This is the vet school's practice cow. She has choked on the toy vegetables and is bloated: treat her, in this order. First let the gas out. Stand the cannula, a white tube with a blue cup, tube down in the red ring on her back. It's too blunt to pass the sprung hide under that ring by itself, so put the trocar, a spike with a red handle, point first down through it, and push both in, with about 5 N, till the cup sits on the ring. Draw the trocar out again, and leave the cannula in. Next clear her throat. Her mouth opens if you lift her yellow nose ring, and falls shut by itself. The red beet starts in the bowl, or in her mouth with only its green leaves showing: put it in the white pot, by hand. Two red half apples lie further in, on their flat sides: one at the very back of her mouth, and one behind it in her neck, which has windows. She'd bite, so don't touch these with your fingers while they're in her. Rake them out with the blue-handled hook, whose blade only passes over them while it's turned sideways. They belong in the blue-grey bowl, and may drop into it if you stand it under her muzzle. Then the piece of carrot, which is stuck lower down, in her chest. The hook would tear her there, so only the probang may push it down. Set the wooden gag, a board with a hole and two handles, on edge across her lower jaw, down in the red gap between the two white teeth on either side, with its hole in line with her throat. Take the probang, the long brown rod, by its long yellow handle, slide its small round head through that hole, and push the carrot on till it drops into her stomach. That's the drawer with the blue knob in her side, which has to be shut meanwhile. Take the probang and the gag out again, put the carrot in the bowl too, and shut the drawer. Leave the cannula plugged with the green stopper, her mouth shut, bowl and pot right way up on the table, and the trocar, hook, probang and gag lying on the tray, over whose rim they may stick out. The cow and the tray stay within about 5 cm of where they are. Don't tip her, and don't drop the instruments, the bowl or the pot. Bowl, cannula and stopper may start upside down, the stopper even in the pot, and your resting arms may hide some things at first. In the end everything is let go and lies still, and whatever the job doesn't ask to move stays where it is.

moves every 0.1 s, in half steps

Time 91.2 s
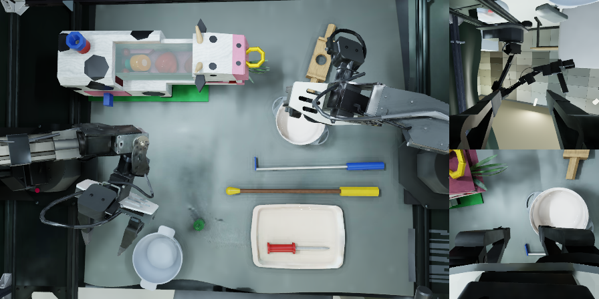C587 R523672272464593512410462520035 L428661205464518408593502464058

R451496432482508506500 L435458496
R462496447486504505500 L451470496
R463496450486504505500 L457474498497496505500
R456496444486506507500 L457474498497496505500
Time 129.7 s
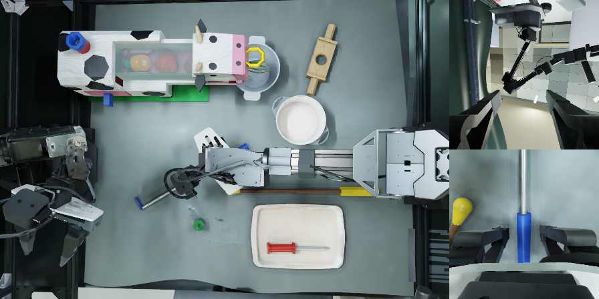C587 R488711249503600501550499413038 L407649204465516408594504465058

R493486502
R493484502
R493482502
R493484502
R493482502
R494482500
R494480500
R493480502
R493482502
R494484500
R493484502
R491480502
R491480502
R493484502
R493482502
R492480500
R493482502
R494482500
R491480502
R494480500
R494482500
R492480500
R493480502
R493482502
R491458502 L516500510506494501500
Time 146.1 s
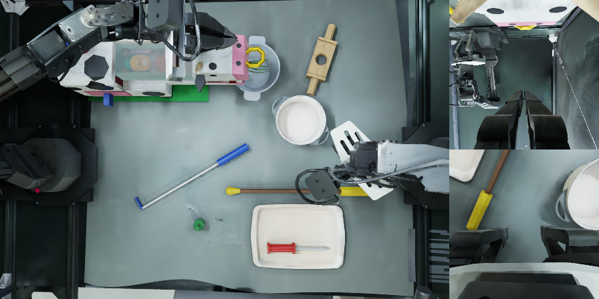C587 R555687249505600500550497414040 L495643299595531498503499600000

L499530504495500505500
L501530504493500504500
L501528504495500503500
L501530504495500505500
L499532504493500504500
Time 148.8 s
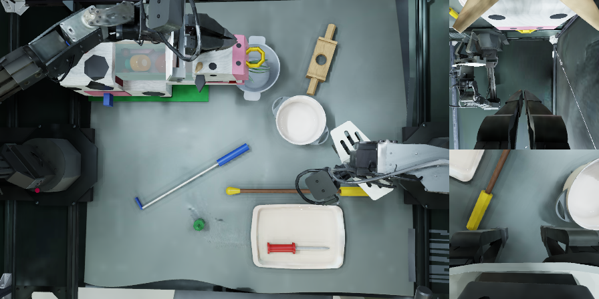C587 R555687249505600500550497414040 L495644299595532497503500600006

L501518504495500503540
L495490505498500501540
L490464506500500500530
L485434509502500499518
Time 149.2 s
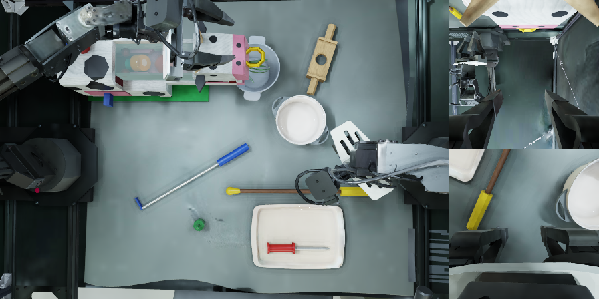C587 R555687249505600500550497414040 L494641298594533497503501600058

L485418509503500497507
L490426508
L496438507
L501462504
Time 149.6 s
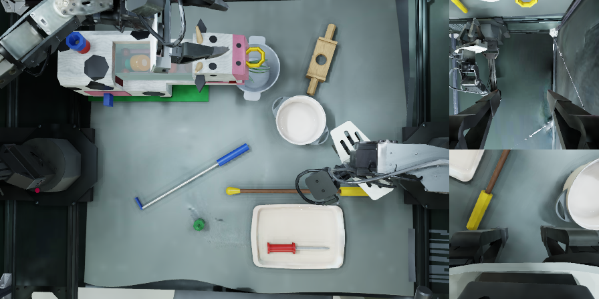C587 R555687249505600500550497414040 L492630299595532497503500600061

L502486500
L501496502
L503498503
L503500503
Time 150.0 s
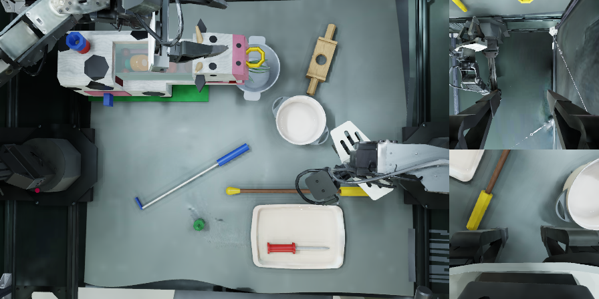C587 R555687249505600500550497414040 L492628298595532497503499600061

L503500503
L503500503
L503502503
L503502503
L503500503
L504500501
L503500503
L503500503
L503500503
L503500503
L503500503
L503500503
L503500503
L503500503
L503502503
L503506503
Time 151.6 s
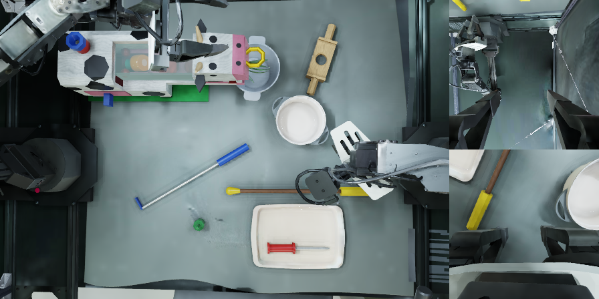C587 R555687249505600500550497414040 L492628299595532497503499600061

L501504502
hold
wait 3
L504514501498500510500
L506522501500500516500
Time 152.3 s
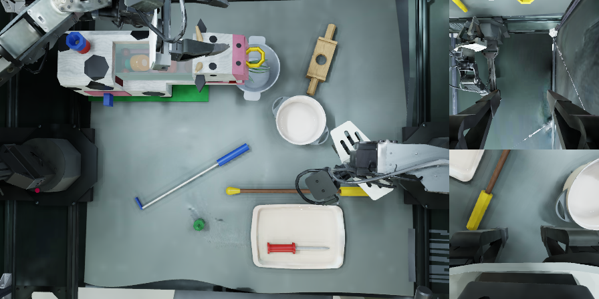C587 R555687249505600500550497414040 L492629299594534497503501600061

L510538500501502529500
L515550500501504535500
L517560496502504542500
L515562498505504545500
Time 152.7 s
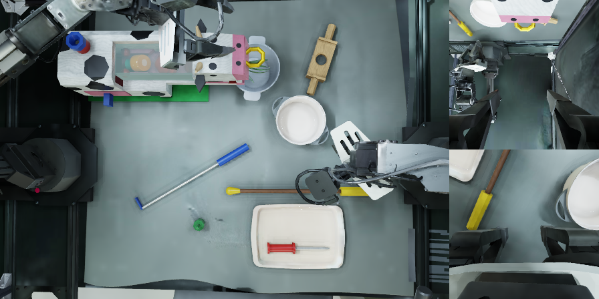C587 R555687249505600500550497414040 L494638300584554496502503600061

L515562498505502545500
L515562498505502545500
L515562498505502545500
L515566498505500545500
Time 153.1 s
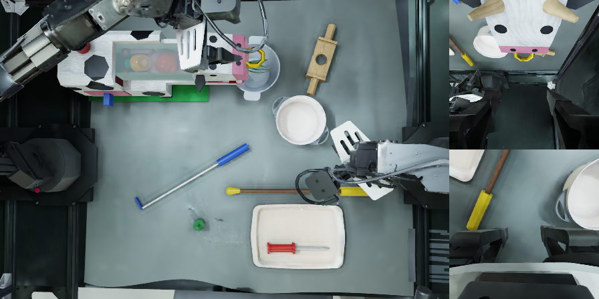C587 R555687249505600500550497414040 L496649300566575497501503600061

L521568497505500536500
L526570496507500531500
L528566495506502518500
L528554495504502509500
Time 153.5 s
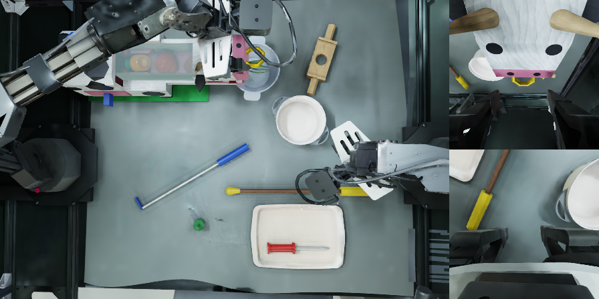C587 R555687249505600500550497414040 L500662300552585498500502600061

L522538495
L519530497
L519522497
L517522496
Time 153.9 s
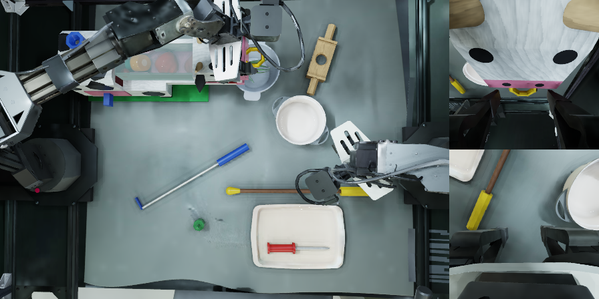C587 R555687249505600500550497414040 L503668300551586498500502600061

L514518493
L510512494
L509508496
L511508497
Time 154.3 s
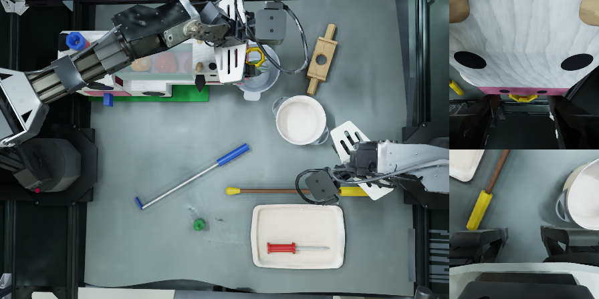C587 R555687249505600500550497414040 L505671300551586498500502600061

L511510497
L512508495
L509500496
L507496496
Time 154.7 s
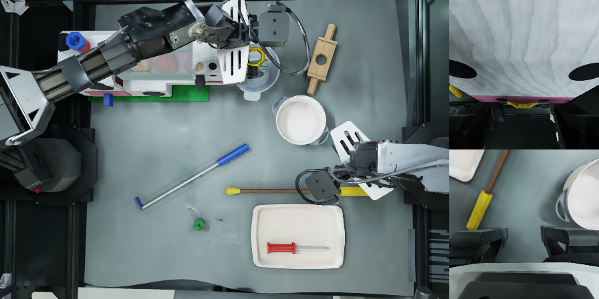C587 R555687249505600500550497414040 L506674300551586498500502600061

L505494495
L505492497
L503490497
L503492495
L503492495
L503492497
L503492497
L500492498
L500492498
L500492500
L500494498
L498494500
L500494500
L500494500
L500494500
L498494500
L500494500
L500494498
L500494500
L500494500
L500494500
L500494500
L500494500
L500494500
L500494500500502498494
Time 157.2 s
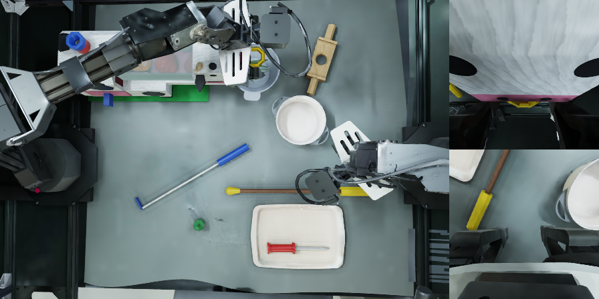C587 R555687249505600500550497414040 L507674299551586499501501600060

L498496500500502498494
L500498498500502498488
L500502498500502500488
L498502500500500500488
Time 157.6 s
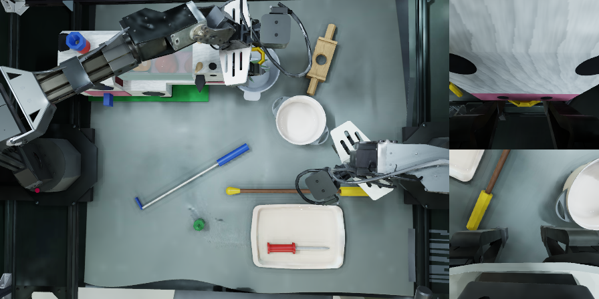C587 R555687249505600500550497414040 L507673299552586498501501600045

L498502500500500500488
L498502500500500500488
L499502496500502502488
L497502497500502502494
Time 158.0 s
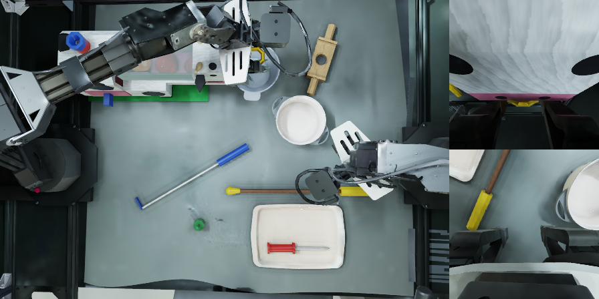C587 R555687249505600500550497414040 L507673300552585499501501600040

L497502495500502502494
L499502498500502502494
L499502496500500502504
L499504498
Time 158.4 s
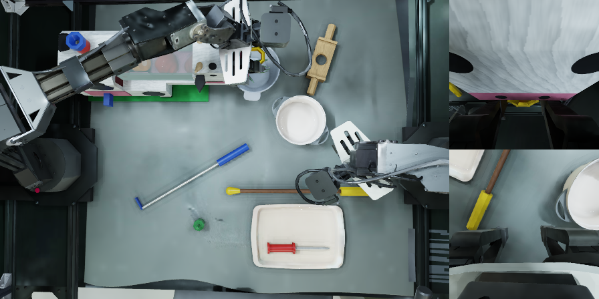C587 R555687249505600500550497414040 L507673300552585499501501600040

L497488497500500492500
L494472499500500482500
L492460500499500471500
L492456498498500467500
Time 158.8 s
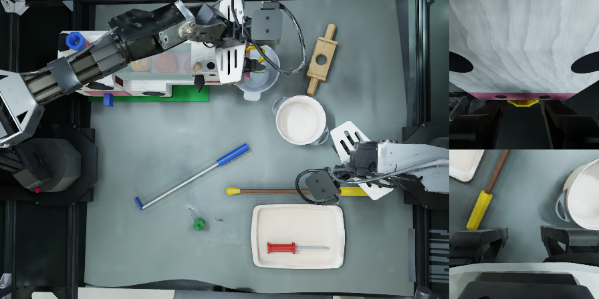C587 R555687249505600500550497414040 L507669300561579498501501600040

L490454500499500463500
L486456499499498463500
L484458498497498462500
L482458500497498462500
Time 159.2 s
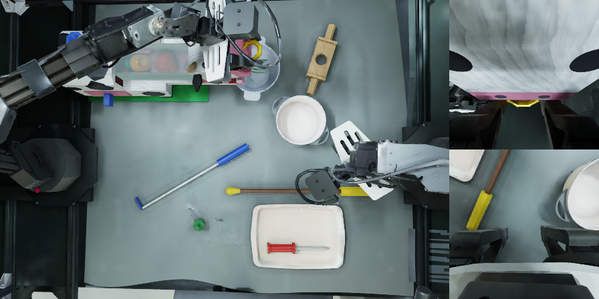C587 R555687249505600500550497414040 L506662300577563498502501600040

L480460499497498462500
L480462499497498464500
L475464500495498464500
L473466500495498462500
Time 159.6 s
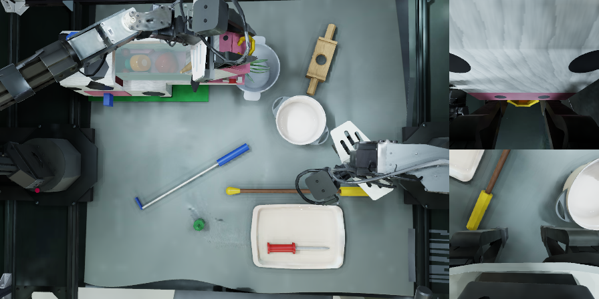C587 R555687249505600500550497414040 L503655300589545497503501600040

L471464499495498462500
L471466499493498461500
L469470499493498463500
L467472498493498463500
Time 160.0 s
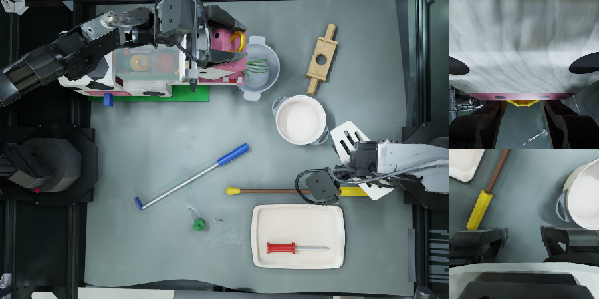C587 R555687249505600500550497414040 L499649300597524497503500600040

L473476501493498469500
L477484501494498476500
L486490499494500484500
L490498500494500490500
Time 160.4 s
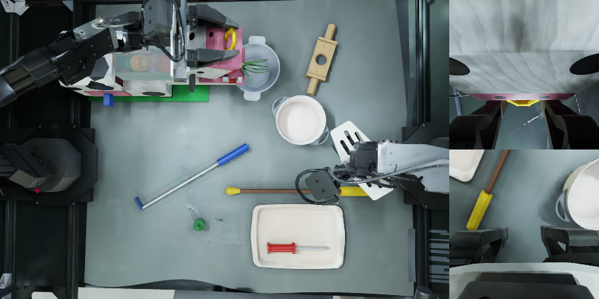C587 R555687249505600500550497414040 L496646300599512497503500600040

L494500500495498495500
L496502501
L496502501
L496502501
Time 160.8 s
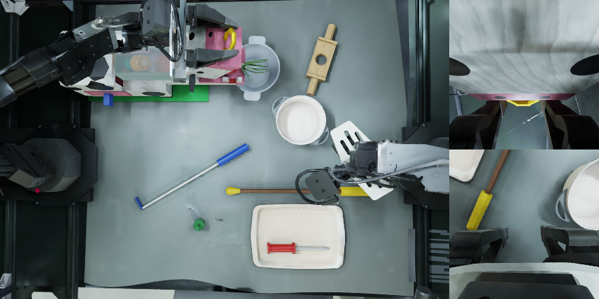C587 R555687249505600500550497414040 L496646300599511498502501600040

hold
L496502501
R483496518493504502514
R466490539486506505514 L496502501
R452486560478512505508
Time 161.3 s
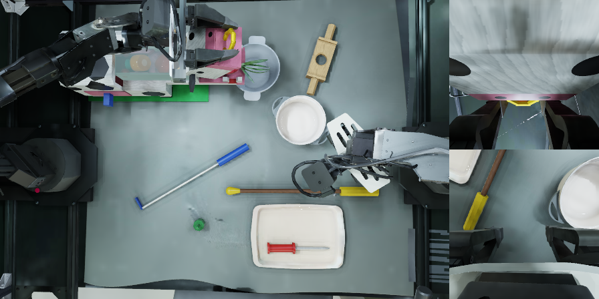C587 R552686253504600495549494413053 L496646300599510498502501600040

R448484567474512506500
R454486561474510506500
R454486559474510506500 L498504500
R453484563471510507500
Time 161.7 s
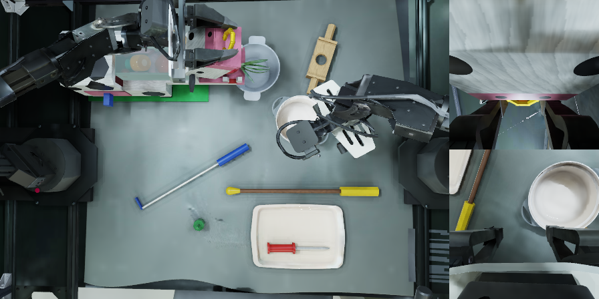C587 R545684264501598479545481412053 L496646300600509498502502600040

R455484563471510507500
R456484567471510509500
R454484567470508511500
R460484562472508512500 L500506500
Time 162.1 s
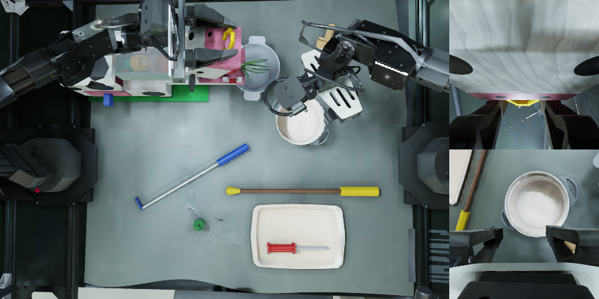C587 R538683276495593463541468415053 L496646300600509498502502600040

R459484564472508512500
R457482566472508514500 L500506500
R463484559474508512500 L500506500
R462482563472508514500
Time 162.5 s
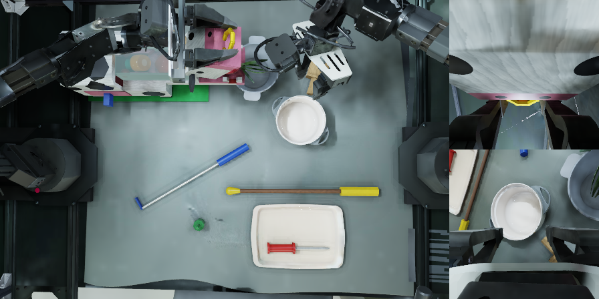C587 R532681286488585449539457419053 L496646300600509498502502600040

R459480566471506516500
R465480559474506514500
R464480561474508514500 L500504500
R457478564473508518500
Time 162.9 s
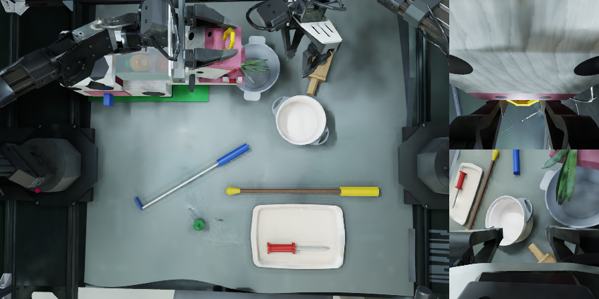C587 R525680297481575436538446425053 L496646300600509498502502600040

R464480555475506517500
R463478559475508517500
R458478562470508519500
R468478548477506517500
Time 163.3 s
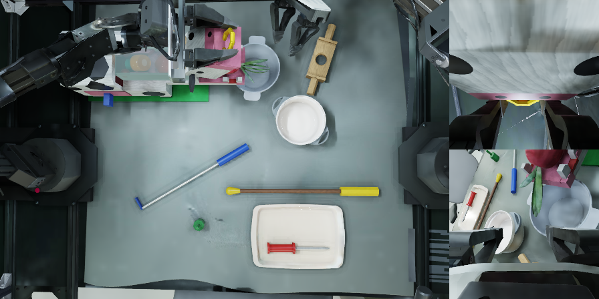C587 R519680307472561426540437433053 L496646300600509498502502600040

R469482542479506517500
R462482538479508517500
R456490520477506517500
R455494505482504516500
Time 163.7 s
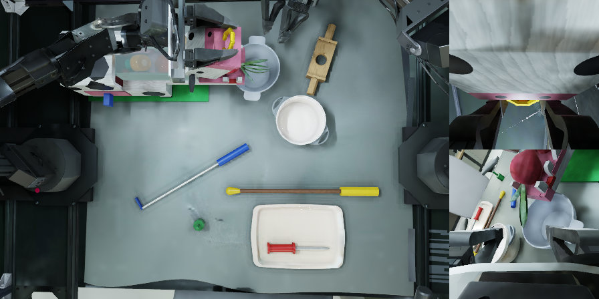C587 R513681312465548420541431440053 L496646300600509498502502600040

R468490496491502512500
R475484484498500510500
R479482476500500508500
R481482470500500506500
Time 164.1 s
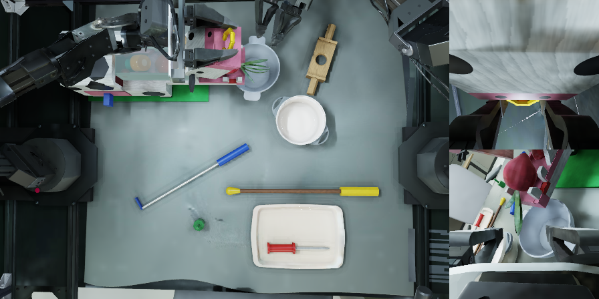C587 R510684311462544418541429443053 L496646300600509498502502600040

R484476471502498507500
R487468478504498507500
R493470486504498507500
R496476493504498507500
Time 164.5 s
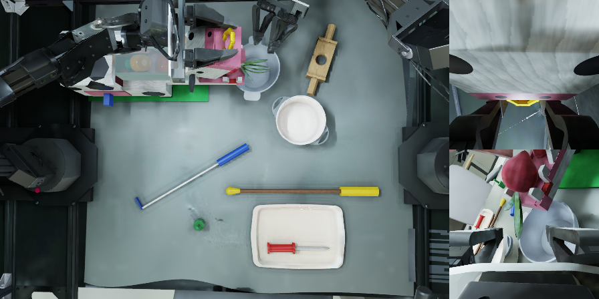C587 R509685308463544418541429443053 L496646300600509498502502600040

R499480498503498505500
R498482500
R498480500
R498480500
R496480499
R496480499
R496480499
R498482500
R496482499
R496482499
R496482499
R498484500
R499484498
R498484500
R499484498
R496484499
R498484500
R498484500
R498484500
R498484500
R498484500
R498484500
R498486500
R498484500
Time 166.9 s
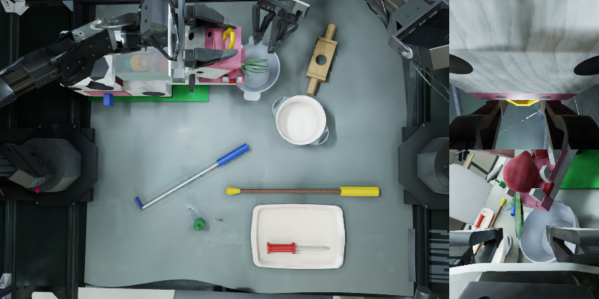C587 R509684308463544418542429443053 L496646300600509498502502600040

R498486500
R499488498
R499488498
R498488500
R499488498
R499488498
R493500494500494506500
R488512489500488510500
R484518482499484514500
R483528475497484512500
